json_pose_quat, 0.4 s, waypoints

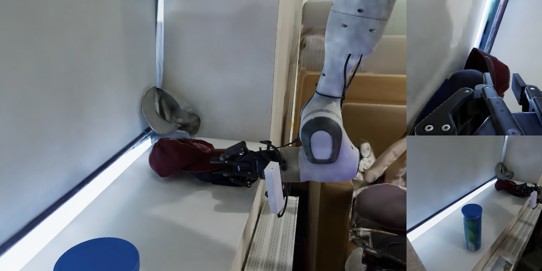R 572 -291 72, 99 4 -15, 13 27 95, 28. Camera 313 509 420, 33 -89 -30, -94 -35 0
{"arm": {"position": [0.572, -0.291, 0.072], "rotation": [0.512, 0.445, 0.612, 0.406], "gripper": 0.028}}

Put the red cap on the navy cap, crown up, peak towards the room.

{"arm": {"position": [0.583, -0.292, 0.060], "rotation": [0.504, 0.440, 0.616, 0.415]}}
